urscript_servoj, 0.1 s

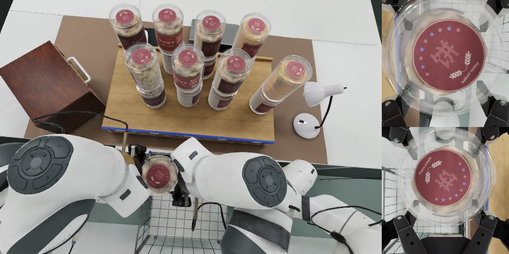R joints 45 -48 27 -130 30 110 -25, 4 31 400, -1 44 -90, 100 1 -1, 85. L joints -9 -73 -28 -122 -41 62 50, 3 110 407, -1 -17 -99, -100 -4 2, 83. Camera 2 -1 970, 27 -2 -96, 8 -100 4
servoj([0.7842, -0.8439, 0.4741, -2.2642, 0.5268, 1.9128, -0.4311]) # right
rq_move(9) # right
servoj([-0.1577, -1.2676, -0.4818, -2.1300, -0.7184, 1.0764, 0.8646]) # left
rq_move(15) # left

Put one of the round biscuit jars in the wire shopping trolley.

servoj([0.8412, -0.9544, 0.5172, -2.3791, 0.6051, 2.0196, -0.3938]) # right
rq_move(38) # right
servoj([-0.1817, -1.3175, -0.5439, -2.1422, -0.8324, 1.1126, 0.8036]) # left
rq_move(43) # left
